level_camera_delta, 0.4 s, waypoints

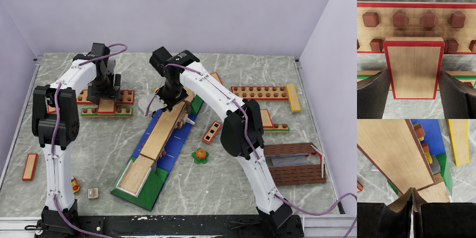R 10 852 593, -17 98 7, -68 -17 71, 0. L -243 931 646, 2 96 28, 100 -2 1, 64. Camera 974, 3 85 52, 100 -3 0

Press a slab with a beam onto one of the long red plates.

R500500500 L500504500500500500460
